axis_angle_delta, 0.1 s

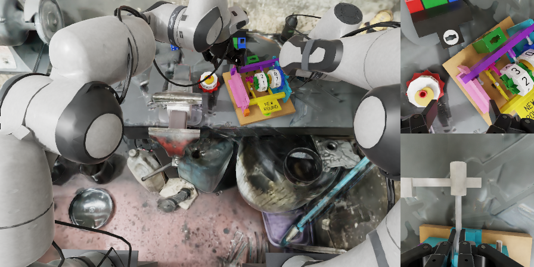R 667 -332 86, 20 3 -98, -94 -27 -20, 8. L 653 -92 128, -1 -26 -97, -32 -91 25, 74. Camera 72 -2 922, 39 0 -92, 2 -100 1

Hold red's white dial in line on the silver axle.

right position: 0.0 0.0 0.0; rotation: -0.18 -0.29 -0.94 0.1; gripper: 0.0
left position: 0.6 0.7 -0.5; rotation: 0.07 -0.23 -0.97 13.9; gripper: 7.4
